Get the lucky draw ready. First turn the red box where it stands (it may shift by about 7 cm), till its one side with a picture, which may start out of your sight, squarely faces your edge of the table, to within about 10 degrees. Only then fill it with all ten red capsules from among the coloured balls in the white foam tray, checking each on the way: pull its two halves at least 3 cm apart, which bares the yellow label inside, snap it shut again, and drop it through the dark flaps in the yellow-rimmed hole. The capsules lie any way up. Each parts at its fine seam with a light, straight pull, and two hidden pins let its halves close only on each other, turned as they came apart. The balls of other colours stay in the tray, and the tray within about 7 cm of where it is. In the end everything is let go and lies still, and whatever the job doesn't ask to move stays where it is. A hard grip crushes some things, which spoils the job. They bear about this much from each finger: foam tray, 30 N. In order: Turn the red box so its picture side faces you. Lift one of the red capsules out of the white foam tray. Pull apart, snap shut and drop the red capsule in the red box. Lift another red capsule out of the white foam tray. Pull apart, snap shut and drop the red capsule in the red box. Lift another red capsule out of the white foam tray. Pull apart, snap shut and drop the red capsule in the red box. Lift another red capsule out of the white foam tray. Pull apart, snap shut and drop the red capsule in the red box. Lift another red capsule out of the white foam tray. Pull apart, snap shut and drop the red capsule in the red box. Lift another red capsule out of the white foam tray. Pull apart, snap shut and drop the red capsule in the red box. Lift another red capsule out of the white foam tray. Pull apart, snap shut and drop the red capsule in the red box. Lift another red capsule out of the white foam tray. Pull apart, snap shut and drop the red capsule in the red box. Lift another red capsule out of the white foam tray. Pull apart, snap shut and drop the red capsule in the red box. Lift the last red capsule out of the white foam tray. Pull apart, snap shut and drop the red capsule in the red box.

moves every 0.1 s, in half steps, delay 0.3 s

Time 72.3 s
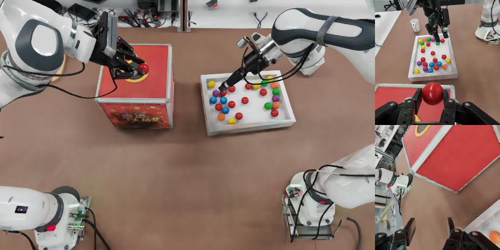C567 R534683363434568469533563570050e629585287 L463652363569572511507508401034e377586246

R569622619544462445500 L451564576485494539490
R569620619542462446500 L470566551487494530490
R564618614541466448500 L486566524491496523490
R559618611540468453500 L491566506495496520490
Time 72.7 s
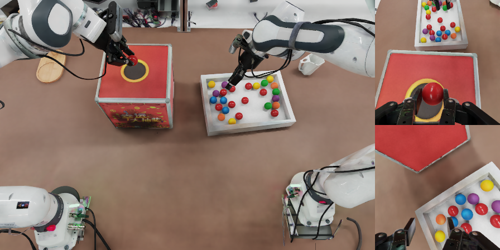C567 R547703380462590477533536587050e621588300 L451662379547588507508504400034e379586264

R541610589532478463500 L494550500498496515490
R526602568524484471500 L494536500501494512490
R511576543514494482500 L491520498502494510490
R501552529510498489500 L489512499502494510490
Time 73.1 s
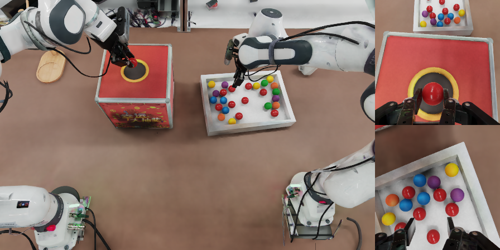C567 R558722396490599492520510597050e614593311 L449673384539592502508499400034e379587275

R497522521509502494500 L489504497502496510490
R496500517507504496500 L489502499502496510490
R497488513507504496500 L491502498502496510490
R497484511507504496500 L491502498502496508490
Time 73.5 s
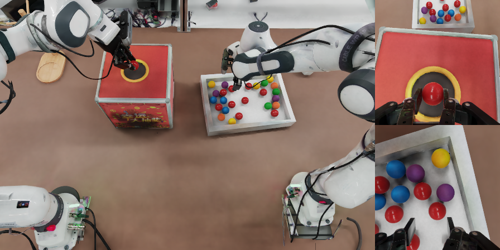C567 R561736401498600497514504599050e609599319 L450677384538592501508498400034e379588276

R498486509505504497500 L493500498501496506490
R498488509505504497500 L493500498
R498488507506504499500 L491498498
R499490502 L493498498
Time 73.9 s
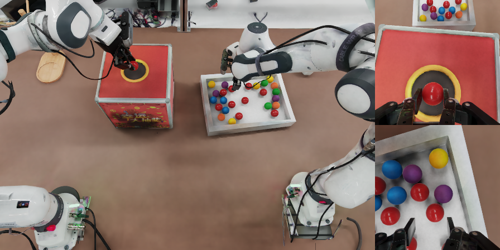C567 R561737402499600498514503599050e608600320 L449677384536593502509499400034e379588276

R502494500 L495498497
R503494497 L497498497
R505494497 L497498497
R503496495 L497498497
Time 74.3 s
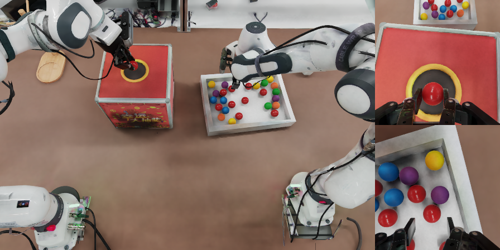C567 R560736403500600500516500599050e608600319 L449677385535594503510499401034e379588276

R502496493 L497498497
R502500493 L499498496
R504500493
R502502493
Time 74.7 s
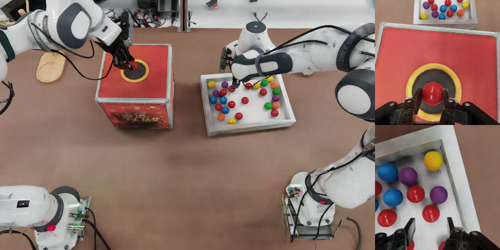C567 R560735403500600500516500599050e608599319 L448677384534594503510499401034e379588276

R503500495
hold
hold
hold
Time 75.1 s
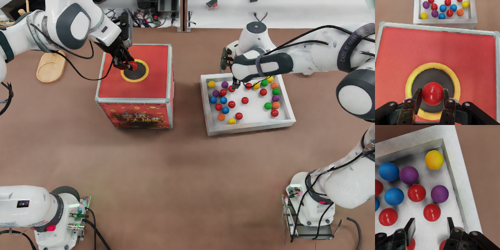C567 R561735403500600500516500599050e608599319 L448677384534594503510500401034e379587275

hold
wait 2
R498510500 L500500502500500500517
R500520500 L500500502500500500517
R500536500 L500500502500500500517
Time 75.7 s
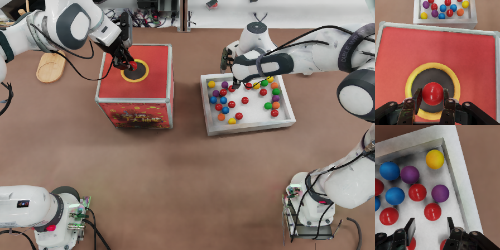C567 R561735402500600500516500599050e608599318 L448677384534594503510500401034e379587275

R498552500 L500500502500500500511
R497562503
R495568505
R494562508
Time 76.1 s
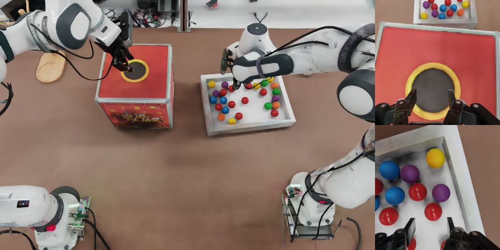C567 R561737402500600501516499599050e608599319 L448677384534594503510500401051e379587275

R492552508
R490536509
R490524509
R488516511
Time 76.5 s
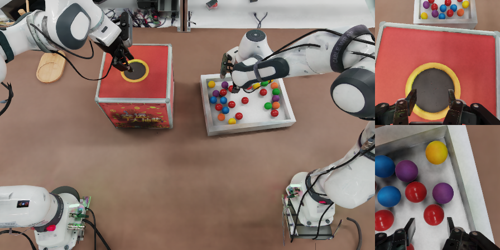C567 R562743401500600501516499599050e607601321 L448677384534594503510500401051e379587275

R488514511
R488514511
R488514511
R490514511
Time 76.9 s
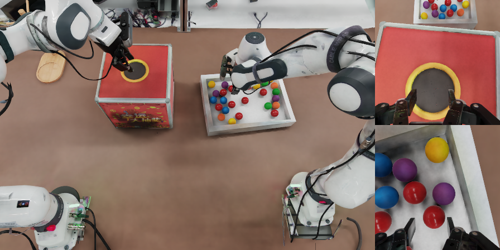C567 R562745401500600501516499599050e606602322 L448677384534594503510500401051e379587275

R492512510
R494510510
R498504507
hold
hold
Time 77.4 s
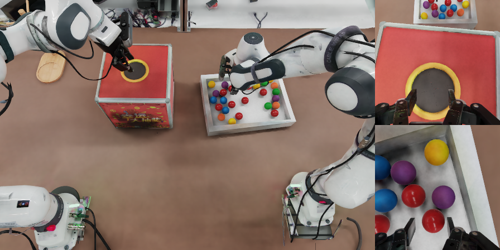C567 R561747402500600501516499599050e605603323 L448677384534594503510500401051e379587275

R501496498
R501496496
R500496494
R501496496
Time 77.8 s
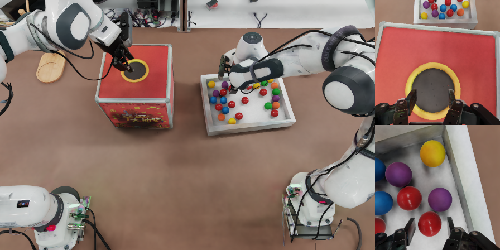C567 R561748403500600501516499599050e605604324 L448677384534594503510500401051e379587275

R501496496
R501496496
R501496496
R501496496
R501496496498500500460
R501496496498500500460
R503496495498500499460
R503496495498498499466
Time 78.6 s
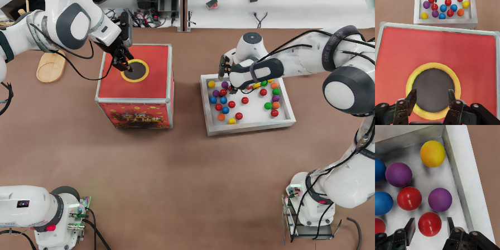C567 R560748403500600501516499599050e605604324 L448677384534594503510500401051e379587275

R501494498500498500466
R500496500500498500466
R500480500 L502486500
R502466500 L502472500
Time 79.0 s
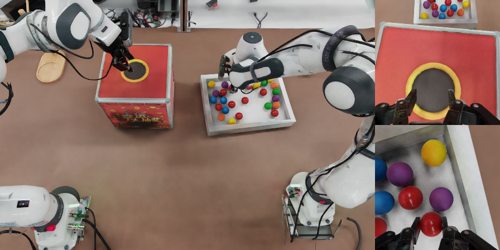C567 R561747402500600500517500599034e605604324 L448677384534594503510500401051e379587275

R499428496 L503442495
R494396493500500502490 L501416487500500498500
R479370472501498510490 L506410466499502494500
R461358452502496518490 L508410442499502488500
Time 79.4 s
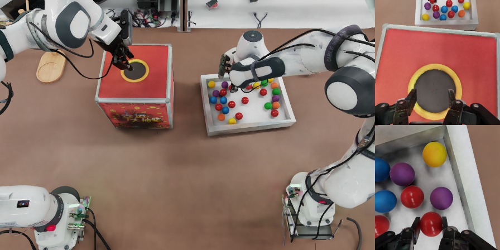C567 R561745402500600499516501599034e606603323 L449675385534594504511500401051e379587275

R443360422503494526490 L517428413499500480500
R435366397502492532490 L522444391501500473500
R431374381503490536490 L520460377503502470500
R432376379503490536490 L518470368505502470500
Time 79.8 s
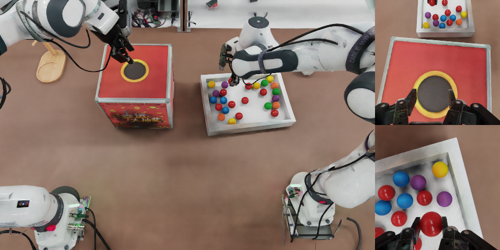C567 R555726400494600499515502599034e611596314 L452664384538593504510500401051e379587272

R433376381503490536490 L518472368507500469500
R432376385505492536490 L519470371509500469500
R430376386503492536490 L519472380511498470500
R428378386503492536490 L518472386511498470500
